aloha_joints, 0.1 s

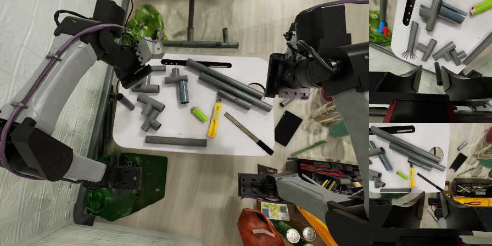R joints 14 81 86 -75 5 14, 263 -223 217, 36 0 -93, -3 -100 -1, 44. L joints -11 98 85 -65 18 52, 329 190 137, 14 -34 -93, -91 -42 1, 54. Camera 56 -2 712, 22 4 -98, 6 -100 -3
[-0.198, 1.710, 1.487, -1.129, 0.310, 0.900, 0.62, 0.240, 1.407, 1.504, -1.310, 0.083, 0.250, 0.51]

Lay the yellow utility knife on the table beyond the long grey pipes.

[-0.132, 1.597, 1.521, -1.191, 0.276, 0.724, 0.63, 0.355, 1.436, 1.438, -1.233, 0.153, 0.442, 0.50]
